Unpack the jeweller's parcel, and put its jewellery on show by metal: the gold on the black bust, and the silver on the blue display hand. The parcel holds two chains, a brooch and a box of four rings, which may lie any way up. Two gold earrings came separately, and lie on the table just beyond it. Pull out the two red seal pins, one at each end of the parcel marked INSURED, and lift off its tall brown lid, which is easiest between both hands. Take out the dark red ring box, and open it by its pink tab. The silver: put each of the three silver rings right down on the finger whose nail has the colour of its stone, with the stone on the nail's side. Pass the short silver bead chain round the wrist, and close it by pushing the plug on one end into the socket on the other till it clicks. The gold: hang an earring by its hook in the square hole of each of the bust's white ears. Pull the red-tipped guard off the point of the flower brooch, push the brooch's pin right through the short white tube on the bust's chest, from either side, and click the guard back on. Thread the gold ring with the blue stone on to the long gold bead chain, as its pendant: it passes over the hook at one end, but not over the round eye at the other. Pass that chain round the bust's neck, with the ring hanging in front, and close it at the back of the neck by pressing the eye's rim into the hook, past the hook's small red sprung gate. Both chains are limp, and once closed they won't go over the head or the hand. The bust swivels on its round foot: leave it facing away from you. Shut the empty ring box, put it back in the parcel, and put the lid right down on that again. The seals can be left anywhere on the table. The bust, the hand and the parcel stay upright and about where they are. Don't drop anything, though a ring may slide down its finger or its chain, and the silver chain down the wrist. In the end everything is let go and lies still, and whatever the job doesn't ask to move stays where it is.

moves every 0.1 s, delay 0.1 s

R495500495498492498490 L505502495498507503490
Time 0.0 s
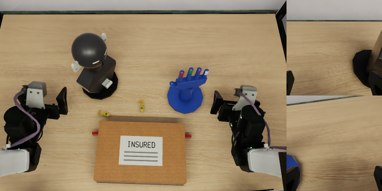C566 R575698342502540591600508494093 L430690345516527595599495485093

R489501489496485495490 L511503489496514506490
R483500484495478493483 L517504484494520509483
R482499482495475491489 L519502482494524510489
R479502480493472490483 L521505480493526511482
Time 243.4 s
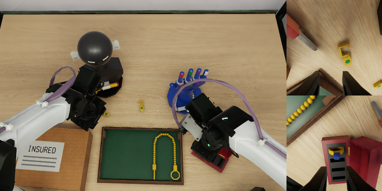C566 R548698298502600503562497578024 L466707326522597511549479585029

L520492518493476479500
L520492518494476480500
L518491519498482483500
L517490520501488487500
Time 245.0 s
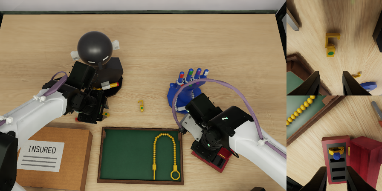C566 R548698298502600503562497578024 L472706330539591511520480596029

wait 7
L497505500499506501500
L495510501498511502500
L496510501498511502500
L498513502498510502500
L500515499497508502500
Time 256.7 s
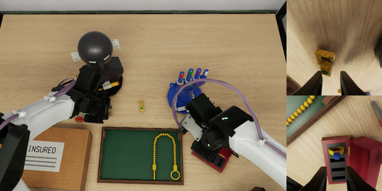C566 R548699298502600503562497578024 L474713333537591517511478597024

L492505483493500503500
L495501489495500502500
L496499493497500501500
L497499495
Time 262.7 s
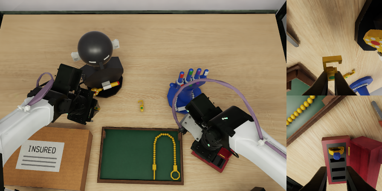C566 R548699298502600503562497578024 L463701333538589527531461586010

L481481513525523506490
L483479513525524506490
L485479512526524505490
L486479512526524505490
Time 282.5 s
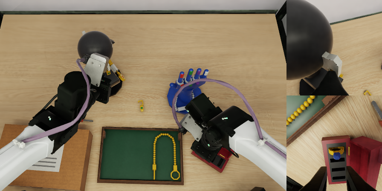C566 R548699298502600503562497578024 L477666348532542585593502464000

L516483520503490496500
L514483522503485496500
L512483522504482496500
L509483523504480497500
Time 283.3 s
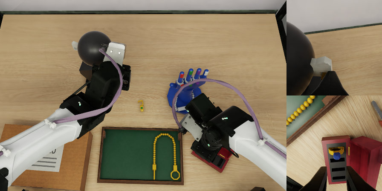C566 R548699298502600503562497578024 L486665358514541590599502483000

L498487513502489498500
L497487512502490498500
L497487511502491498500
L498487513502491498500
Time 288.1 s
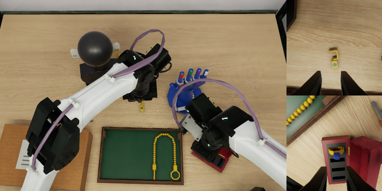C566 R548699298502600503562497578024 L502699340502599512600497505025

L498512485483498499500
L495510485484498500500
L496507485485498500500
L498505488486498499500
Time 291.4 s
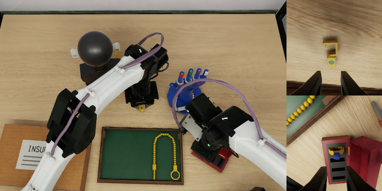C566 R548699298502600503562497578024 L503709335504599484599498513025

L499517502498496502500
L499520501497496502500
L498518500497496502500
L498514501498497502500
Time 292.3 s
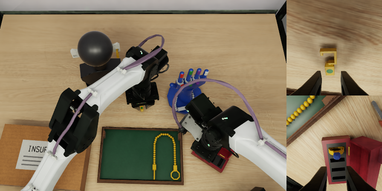C566 R548699298502600503562497578024 L504713336504599483599499514025

L499504501
hold
L501496502
L501496502
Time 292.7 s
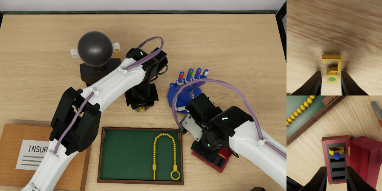C566 R548699298502600503562497578024 L503715336503598481599500517025

L501497501
L501497501
hold
hold
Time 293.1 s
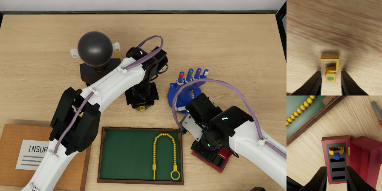C566 R548699298502600503562497578024 L504714336504598482599499517025

hold
L499501498
L499501498
L499501498
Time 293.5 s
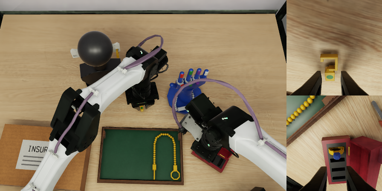C566 R548699298502600503562497578024 L503714336504598482599499517025

hold
L499501499500500500474
L499501499500500500474
L499501499500500500486
L499501499500500500491
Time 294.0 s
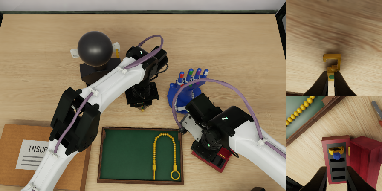C566 R548699298502600503562497578024 L503714336504598482599499517010

L499501499500500500491
L499501499500500500491
hold
hold
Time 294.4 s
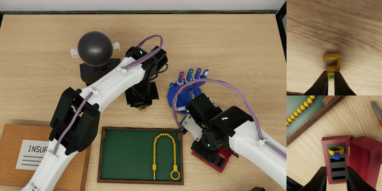C566 R548699298502600503562497578024 L503714336504598482598499517010

hold
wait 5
L499488492500502499491
L498474484500503497491
L490468480506507494491
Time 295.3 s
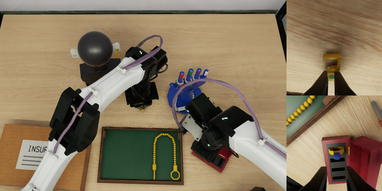C566 R548699298502600503562497578024 L503714335504598481598499517010

L487461481513511489491
L487457488520515485491
L492455499525517481491
L494461507528518481491
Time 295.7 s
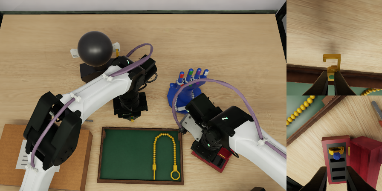C566 R548699298502600503562497578024 L494705323508599486599493508010

L490469509527518482491
L488472510527518484491
L488470512528518484491
L489467514529519483491
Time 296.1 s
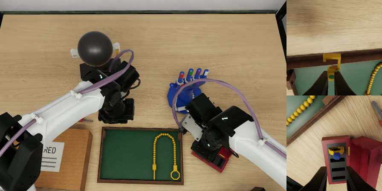C566 R548699298502600503562497578024 L486699320520598501598480492010

L490466514529519483491
L490466516528520483491
L491467516528520484491
L491469517527521484491
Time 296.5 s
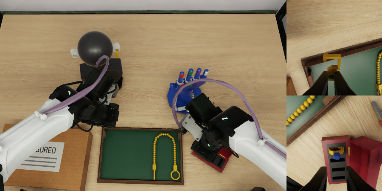C566 R548699298502600503562497578024 L479694319532593515593472476010

L491469518527521484491
L491469520528521484491
L491468521528522484491
L491468522529522484491
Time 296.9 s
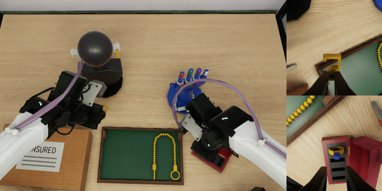C566 R548699298502600503562497578024 L471689321548584527584466457010

L491467524529523484491
L491468525530523484491
L491468526530524484491
L491469527531524484491
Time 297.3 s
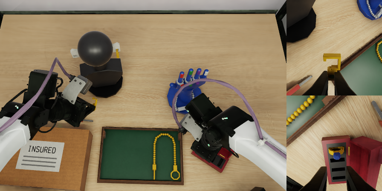C566 R548699298502600503562497578024 L464685326560573534574466442010

L491470528531524484491
L490473529530524485491
L489472530531524485491
L488468534532524485491
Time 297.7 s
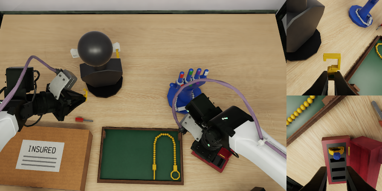C566 R548699298502600503562497578024 L458683332574558535560468427010

L487463538535524484491
L486463538535523484491
L486467533532522485491
L492472521525518488491
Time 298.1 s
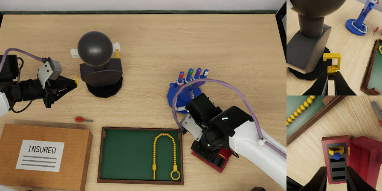C566 R548699298502600503562497578024 L451679343585540533544480412010

L497474518522517488491
L500477514520516489491
L500478517518515489491
L499483511514511490491
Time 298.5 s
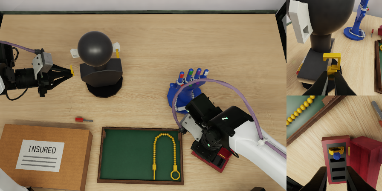C566 R548699298502600503562497578024 L448675351593527525528495404010

L505485504509508492491
L510486499506505494491
L512485502505504495491
L513486504505505495491
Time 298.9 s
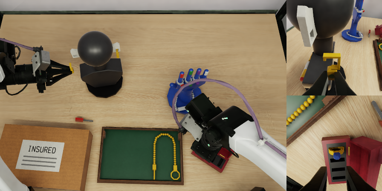C566 R548699298502600503562497578024 L448676351595524522523497403010

L515487505505505495491
L515488505505505496491
L513488506505504496491
L510489506504503496491
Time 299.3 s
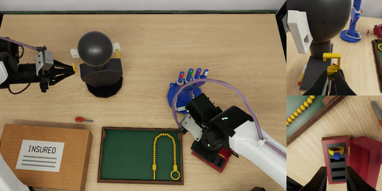C566 R548699298502600503562497578024 L450676351595524519520498402010

L507489507504502495491
L505489507504502495491
L505489506503502495491
L505489505503502495491
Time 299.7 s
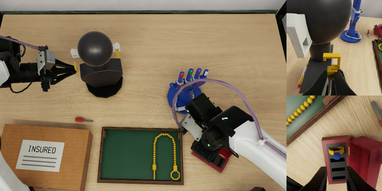C566 R548699298502600503562497578024 L451675351595524519520499402010

L505489505503502495491
L505489505503502496491
L504491504503502497491
L502494502
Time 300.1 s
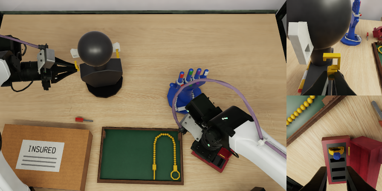C566 R548699298502600503562497578024 L452673352596520518518500402010

hold
hold
L499502499
L499502499
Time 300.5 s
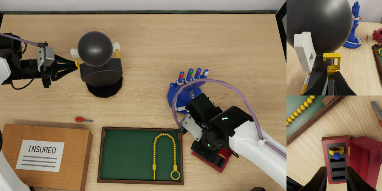C566 R548699298502600503562497578024 L453672353597519518518501402010

L500502499
hold
hold
hold
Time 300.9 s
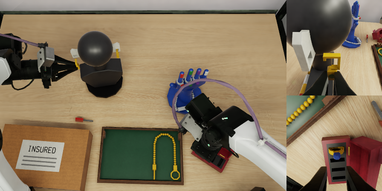C566 R548699298502600503562497578024 L453673353597519517518501402010

hold
L499500502
L498500505500498501491
L498499507
L498499509
L498500507
L498500505
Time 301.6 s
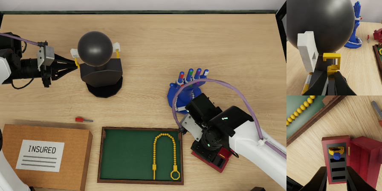C566 R548699298502600503562497578024 L453672354597519518518501402010

L499501504
L499503503
L499503503
L499503503
L499502503
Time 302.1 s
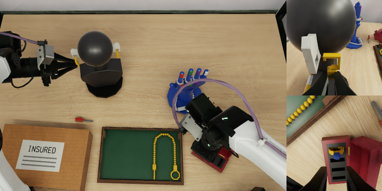C566 R548699298502600503562497578024 L452672354597519518518501402010

L499502503
L499501502
hold
hold
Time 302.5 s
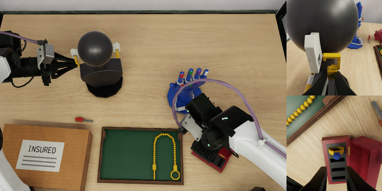C566 R548699298502600503562497578024 L452672355596519519519501402010

hold
L499502503500498501491
L498502506
L497502508499497501491
L498502505498497500491
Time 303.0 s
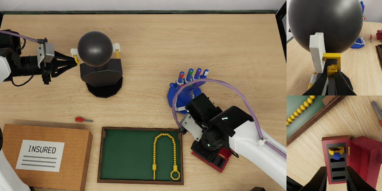C566 R548699298502600503562497578024 L452672357596519520520501402010

L498502503
L499503500
L499503498
L500503496
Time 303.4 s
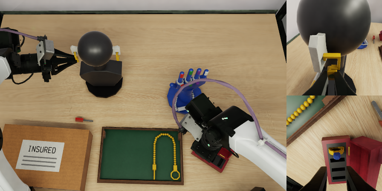C566 R548699298502600503562497578024 L452672358596519521522501402010

L500503496
L500503496
L500499497
L499497498
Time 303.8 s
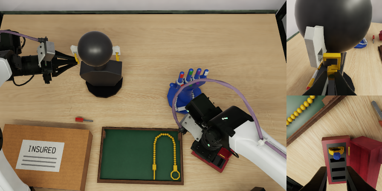C566 R548699298502600503562497578024 L452674358596520522522498403010

L499496499
L499495499
L499496499
L500496499
L500497499
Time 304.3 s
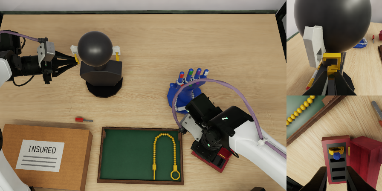C566 R548699298502600503562497578024 L452673358596520522522499403010

hold
hold
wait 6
L501502496500502500491
L502502493500504500491
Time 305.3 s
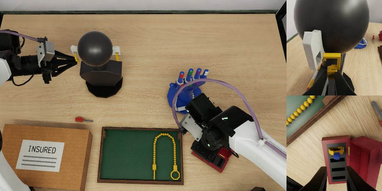C566 R548699298502600503562497578024 L452672357596520522522499402010

L502502494501504500491
L501500498501503500491
L500502500501503500491
L500503502500503499491
